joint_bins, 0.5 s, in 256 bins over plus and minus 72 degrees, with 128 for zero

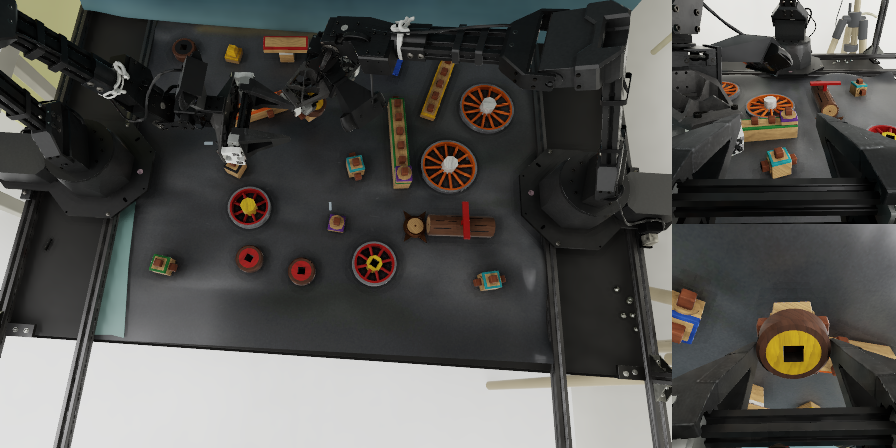R joints -15 31 -13 -2 59 -149, 146 53 83, 8 20 -98, -70 71 9, 51. L joints 16 0 67 18 -68 -7, 45 89 176, -2 -100 0, -100 2 0, 55. Camera -307 -14 811, 27 1 -96, 7 -100 1

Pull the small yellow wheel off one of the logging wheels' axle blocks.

128 110 152 114 99 130 36 128 129 127 129 126 121 214
